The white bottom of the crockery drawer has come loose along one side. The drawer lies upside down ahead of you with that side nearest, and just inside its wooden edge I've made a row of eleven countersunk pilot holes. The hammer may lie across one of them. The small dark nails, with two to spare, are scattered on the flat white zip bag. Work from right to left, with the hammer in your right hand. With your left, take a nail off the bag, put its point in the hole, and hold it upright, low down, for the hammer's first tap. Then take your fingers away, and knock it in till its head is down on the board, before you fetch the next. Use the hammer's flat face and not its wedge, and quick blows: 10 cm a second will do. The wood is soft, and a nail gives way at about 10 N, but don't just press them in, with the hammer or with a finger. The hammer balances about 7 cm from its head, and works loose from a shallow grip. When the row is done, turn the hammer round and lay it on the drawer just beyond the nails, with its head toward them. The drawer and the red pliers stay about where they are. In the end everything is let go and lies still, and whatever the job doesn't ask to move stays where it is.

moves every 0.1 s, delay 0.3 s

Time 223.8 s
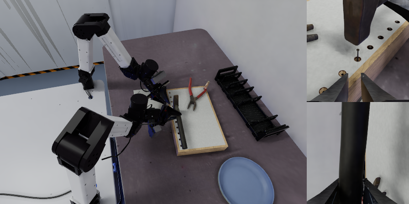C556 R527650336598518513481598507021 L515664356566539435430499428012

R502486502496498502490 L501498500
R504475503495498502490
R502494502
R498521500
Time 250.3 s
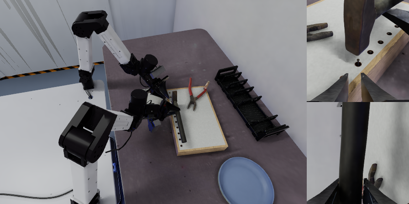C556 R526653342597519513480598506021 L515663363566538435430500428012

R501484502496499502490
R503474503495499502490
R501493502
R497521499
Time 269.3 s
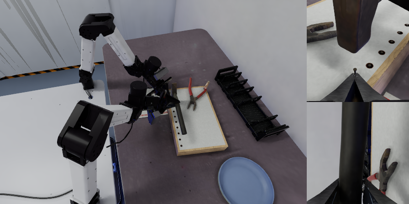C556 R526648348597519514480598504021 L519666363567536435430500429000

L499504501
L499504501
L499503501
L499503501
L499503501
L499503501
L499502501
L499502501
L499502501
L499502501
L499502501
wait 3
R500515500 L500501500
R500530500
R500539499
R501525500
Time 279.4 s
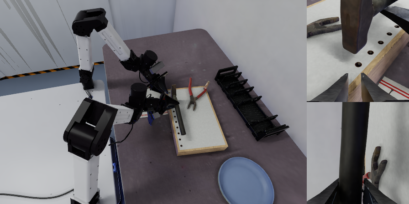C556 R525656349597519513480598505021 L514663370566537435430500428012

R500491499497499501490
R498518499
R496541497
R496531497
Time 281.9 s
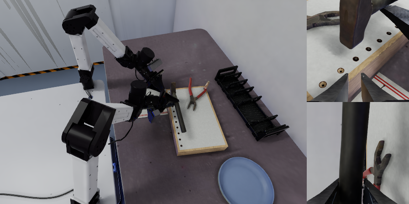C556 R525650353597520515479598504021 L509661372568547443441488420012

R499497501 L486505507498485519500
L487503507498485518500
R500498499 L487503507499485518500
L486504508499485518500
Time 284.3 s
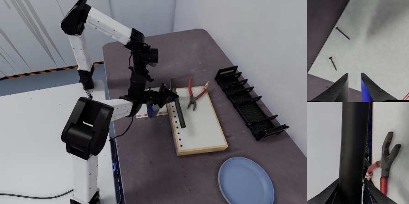C556 R525648355597520514479598504021 L482669384497597476570485430012

L492507503500493509500
L494507502501495506500
L495507503501495506500
L495508502501496506500
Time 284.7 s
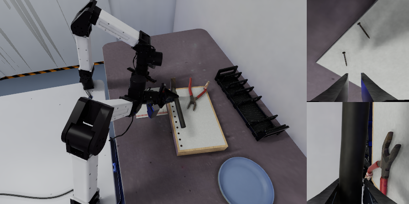C556 R525648355597520514479598504021 L480672385484595473580496440012

L495507502501496506500
L496504502501497504500
L496501502501498503500
L497500502
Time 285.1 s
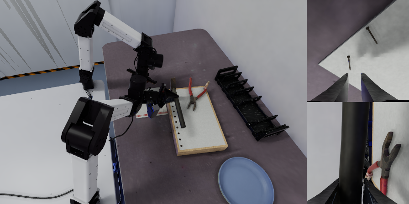C556 R525648355597520514479598504021 L479675385481594472583500444012

L497500502
L497500502
L497500502
L497501502
L498501501
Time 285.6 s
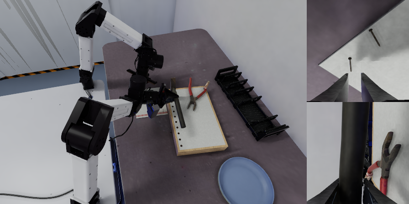C556 R525648355597520514479598504021 L479675385480594472584501445012

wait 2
L499507501500499500500
L500513500500498500500
L499515500
L499513500
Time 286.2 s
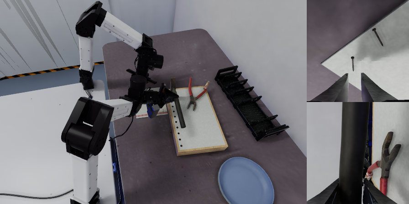C556 R525648355597520514479598504021 L478675385479594472584503446012

L499508500
L500504500
L500504500500500500488
L500504500500500500488
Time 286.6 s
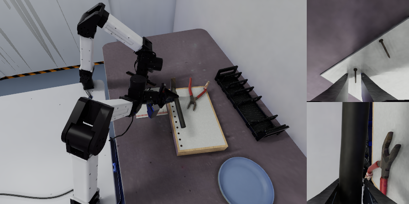C556 R525648355597520514479598504021 L478679386479594471585503447012

L499504501
L500504501
L500504501
L500504501
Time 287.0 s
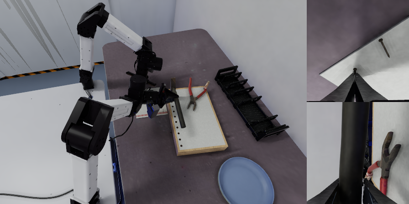C556 R525648355597520514479598504021 L478679385479593471585502448000

L504491500501503496500
L508478499502507492500
L509476499502511486500
L509482498502514484500
L508489498502515483500
L509491498502515483500
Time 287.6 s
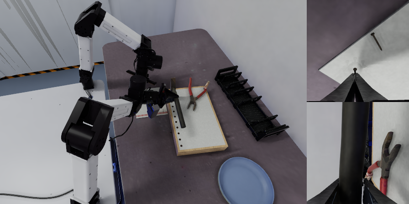C556 R525648355597520514479598504021 L479675385484595473583498444000

L511490498502515482500
L513491498502515482500
L514491497502515482500
L514491497502516482500
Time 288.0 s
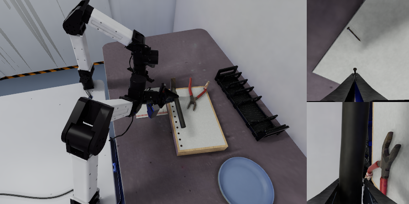C556 R525648355597520514479598504021 L482670385500597477570484431000

L515491496502516481500
L516491496502516481500
L517491496502516481500
L517490495502516481500
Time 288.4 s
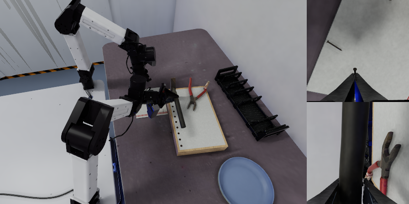C556 R525648355597520514479598504021 L486667384518596478550471418000

L518490495501516481500
L518490494501516480500
L518491494501516480500
L519490493501516480500
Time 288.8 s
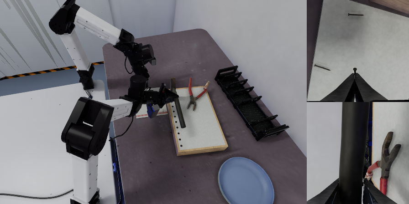C556 R525648355597520514479598504021 L491665383534591476528466410000

L519490493501516480500
L519490493501516480500
L519490493501516480500
L518490492501516479500
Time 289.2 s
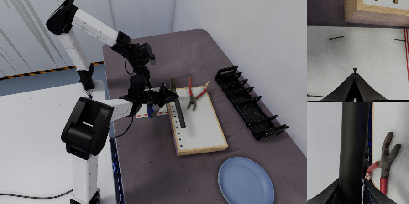C556 R525648355597520514479598504021 L495664382546584471507465407000

L517490492501516479500
L518489492502517479500
L518489492502517479500
L516490492501517479500
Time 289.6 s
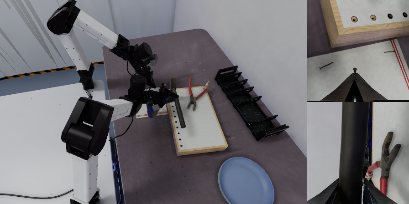C556 R525648355597520514479598504021 L501663381559572463480468407000

L515491491501516479500
L514491491502516479500
L514491491502517479500
L513491492502517479500
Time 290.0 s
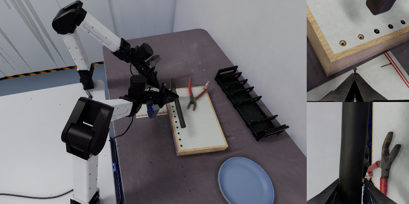C556 R525648355597520514479598504021 L506663379565560453458476412000

L513492490502517479500
L514492489502517478500
L513493488501512484500
L512492489500507490500
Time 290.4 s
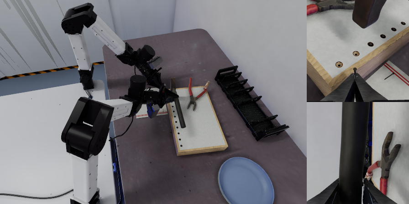C556 R525648355597520514479598504021 L511663377567547442439489421000

L510493489500504494500
L508494490499503495500
L507495491499502496500
L508495493500502497500
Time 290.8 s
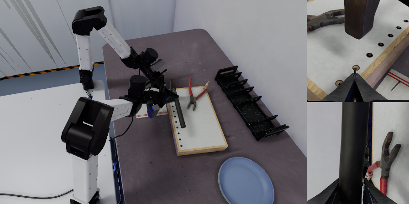C556 R525648355597520514479598504021 L515664374566540437432497427000

L508495493500502497500
L506496493500502497500
L504496494499501497500
L503494496499501497500
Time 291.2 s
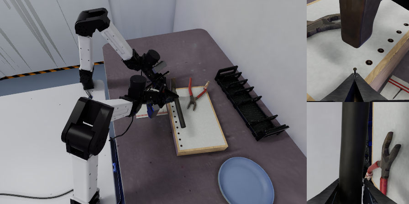C556 R525648355597520514479598504021 L517664372566539436431498428000

L502494498499501497500
L501494498
L501494498
L501495497
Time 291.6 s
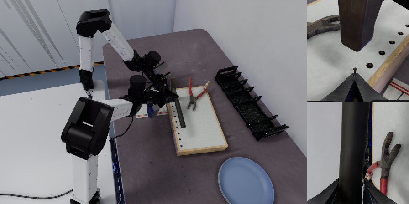C556 R525648355597520514479598504021 L518665371566539436431498427000

L501496498
L500496498
L500498498
L500498499
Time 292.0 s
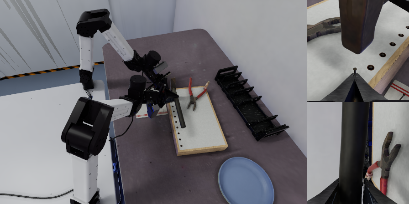C556 R525648355597520514479598504021 L518664371567538436431499427000

hold
hold
hold
hold
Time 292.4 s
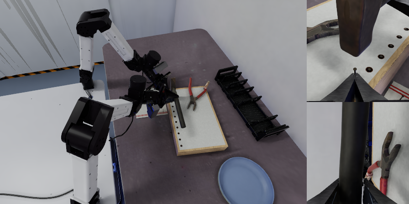C556 R525648355597520514479598504021 L518664370567537435430499428000

R500501500 L500502500
L499505500
R500502500 L499507501
R500502500 L498509501
R501502500 L497510501
R500502500 L498509501
L499507501
L500506500
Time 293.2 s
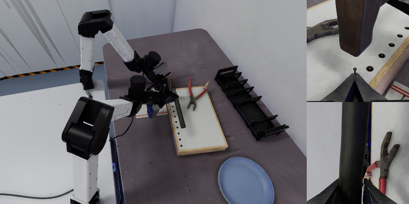C556 R525648355597520513479598504021 L518665370567537435430500428000

L499505501
L499505501
L499504501
L499504501
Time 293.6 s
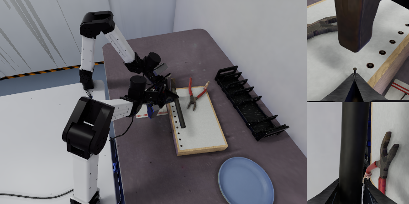C556 R525648355597520514479598504021 L518666370567536435430500428000

L499503501
L499503501
L499503501
L499503501
L499503501
L499502501
L499502501
L499502501
L499502501
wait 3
R500515500 L500501500
R501530500
R500539500
R501525500
R500521499496499501490
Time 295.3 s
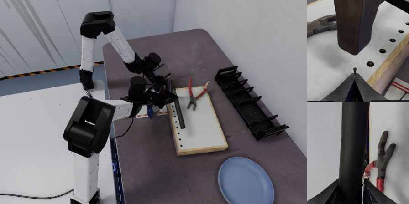C556 R525654355597520513479598504021 L518667370567536435430500428000

R499504499493498502490
R498488499492498503490
R498476499492498503490
R497478503497498501490 L500499500500500500514
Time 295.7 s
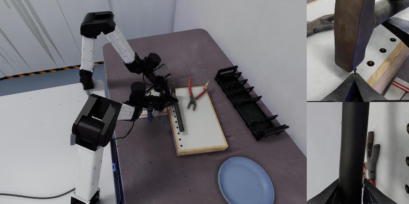C556 R526656355598516513482598512021 L518667370567537435430500428000

R496484507 L500498499500500500512
R496495506 L497494505501500500508
R498497503 L494490511
R501497502 L489488516
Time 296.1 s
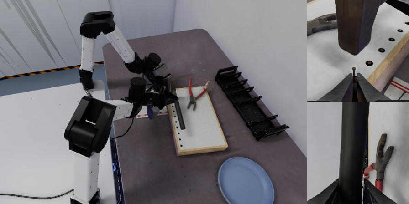C556 R525650355597519513480598505021 L518667370566537435430499429008

R503497503 L487486517499502497500
R501512502 L492488509499503497500
R499528501 L498491500499503497500
R496538499 L500492495499503496500
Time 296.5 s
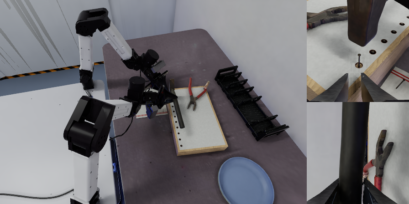C556 R524650356597519513480598504021 L514665377567540437432498427012

R499507500 L501492496499502496500
R501485502496499502490 L502491496499502496500
R502475503494498503490 L503491496500502496500
R500494502 L502493497500502497500
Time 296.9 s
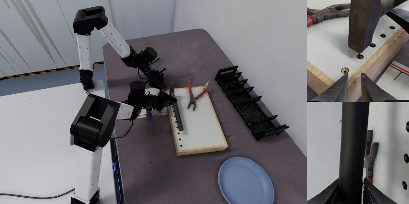C556 R524656356598517513482598509021 L512666378566540437432497427012

R498519500 L502495498
R496538498 L502496499
R499511500 L501497500
R501485502497498501490 L501499500
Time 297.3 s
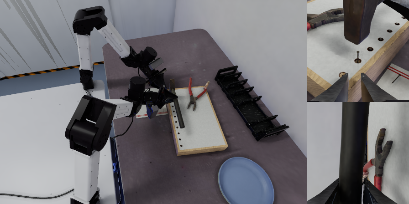C556 R524654356597519513480598505021 L513664377566538435430498428012

R502475503495498502490
R501493502
R498518500
R496537498
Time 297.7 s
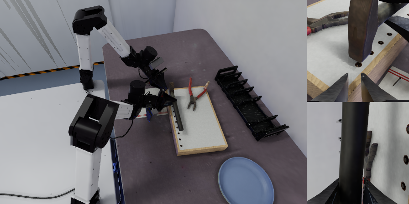C556 R524653356597520513479598504021 L513663377566538435430499428012

R499511500
R501485502497499501490
R502474503495498502490
R501493502
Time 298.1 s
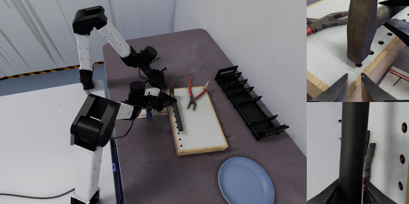C556 R524657356598518513481598509021 L513663377566538435430500428012

R499518500
R496538498
R499511500
R501484502497498501490
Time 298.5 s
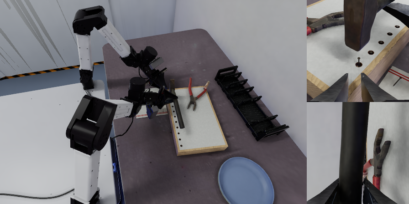C556 R524655356597519513480598505021 L513663377566538435430499428012

R502474503496498502490
R501493502
R498519500
R496538498
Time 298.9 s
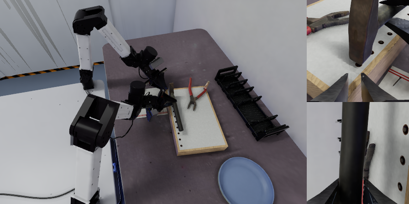C556 R524654356597520513480598504021 L513663377566538435430499428012

R499510500
R501484502497498501490
R502474503495498502490
R501493502
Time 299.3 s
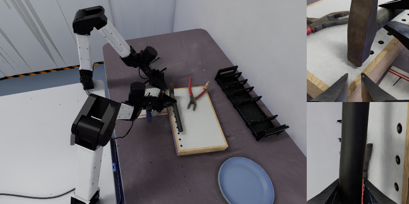C556 R524658356598518513481598509021 L513663377566538435430499428012

R499518500
R496538498
R499511500
R501484502497499501490
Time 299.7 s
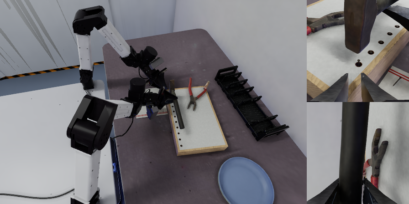C556 R524656356597519513480598505021 L513663377566538435430499428012

R503474502495498502490
R501493501
R499518500
R496538499
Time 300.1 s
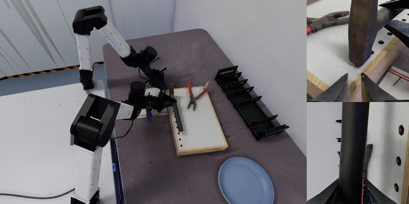C556 R524656356597520513480598504021 L513663377566538435430499428012

R498511500
R501484502497498501490
R502474502496498502490
R501492502
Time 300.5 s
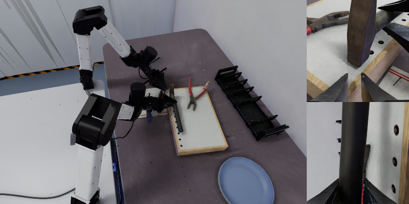C556 R524659356598518513481598508021 L513663377566538435430499428012

R499518500
R496538498
R498511500
R501483502497499501490
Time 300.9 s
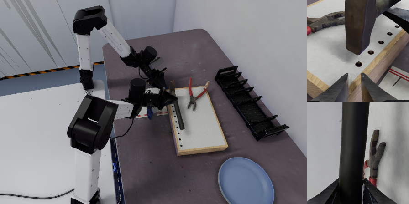C556 R524657356597519513480598505021 L513663377566538435430499428012

R502473503495498501490
R501492503
R499519500
R496539498
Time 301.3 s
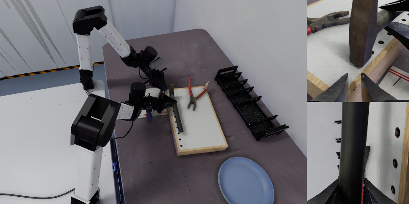C556 R524656355597520513480598504021 L513663377566538435430499428012

R499511500
R501484502497498502490
R502473503495498502490
R501492502
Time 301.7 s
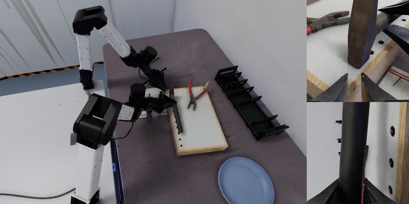C556 R524660355598517513482598508021 L513663377566538435430499428012

R498519500
R496536498
R497526499
R498506501497498502490
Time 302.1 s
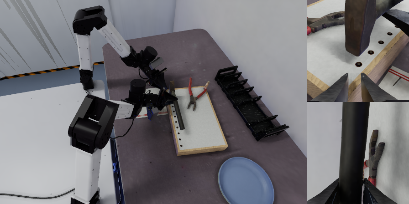C556 R525656356597518513481598506021 L513663377566538435430499428012

R499498501495498503490
R500494502494498503490
R501491502496498502490
R501489502
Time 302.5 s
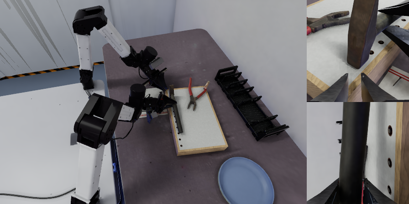C556 R524660355598518512481598508021 L513663377566538435430499428012

R501488502
R502488503
R502489503
R502489503
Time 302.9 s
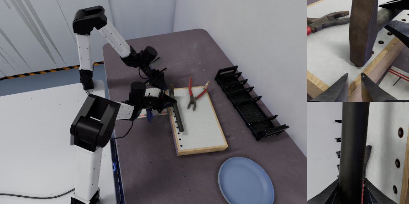C556 R524657355597520513479598504021 L513663377566538435430499428012

R502489502
R501491502
R501494502
R501495502
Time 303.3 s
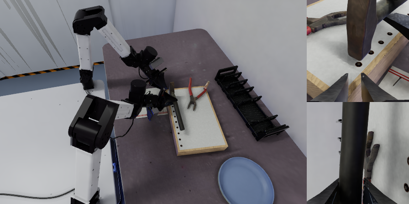C556 R525655356597520513479598503021 L513663377566538435430499428012

R501495502
R501496502
R501496502
R501496501
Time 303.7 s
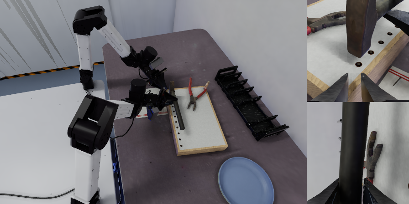C556 R525654356597520513479598503021 L513663377566538435430499428012

R500497500
hold
hold
hold
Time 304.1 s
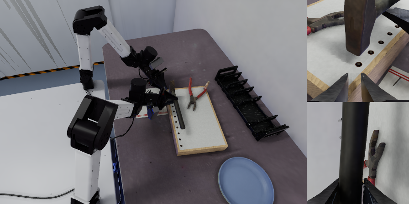C556 R525653356597520513479598504021 L513663377566538435430499428012

R500496504 L495499502498494505500
R499492508 L490498505496489510500
R499490510 L489499506494485515500
R497492510 L491503506494484517500
R498492509 L491504506494484517500
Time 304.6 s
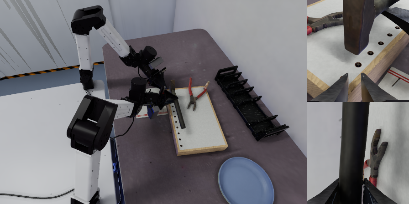C556 R525651357597520514479598504021 L512662378568539438434495425012

R498493508 L491505506494484517500
R499497504 L491505506494483517500
R499502501 L490505506494483518500
R499504499 L490504507494483517500
